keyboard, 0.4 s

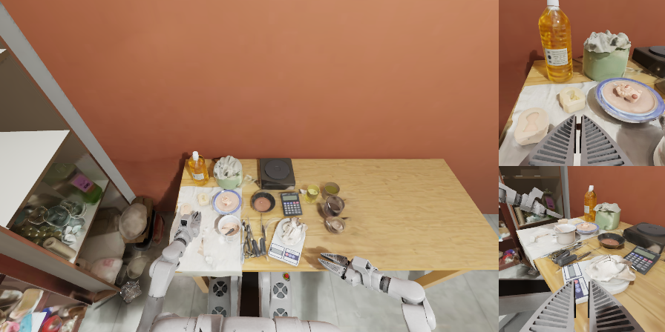R 325 1065 349, -71 47 52, 59 0 81, 19. L -279 1149 614, 13 49 86, 99 0 -15, 7. Camera 1241, 0 77 64, 100 0 0

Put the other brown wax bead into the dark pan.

L> d112 r3 w29 k2 e5 x3
